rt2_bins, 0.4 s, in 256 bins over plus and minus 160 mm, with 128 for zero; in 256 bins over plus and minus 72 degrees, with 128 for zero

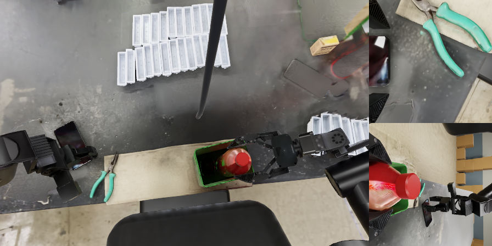R 213 -127 197, -15 92 -37, 99 17 0, 72. L 238 363 1, 0 0 -100, -48 88 0, 98. Camera 162 3 855, 24 -1 -97, -2 -100 0

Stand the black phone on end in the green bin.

0 128 128 128 128 128 128 14 128 128 128 128 128 128 87
